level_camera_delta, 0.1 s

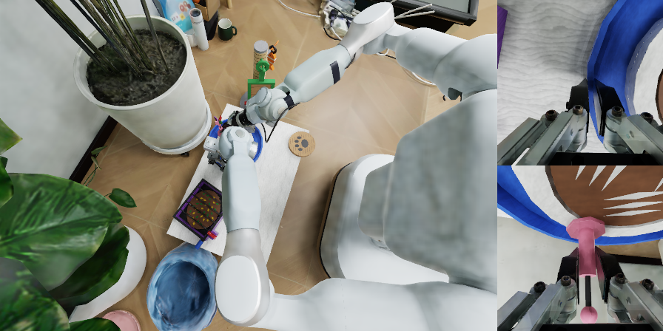R -115 791 391, -67 74 6, -9 0 -100, 16. L -94 828 241, -20 98 6, 30 0 95, 5. Camera 1068, 0 96 29, 100 0 0

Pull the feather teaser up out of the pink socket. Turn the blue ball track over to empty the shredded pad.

R501492500500500499484 L500501499500500499495
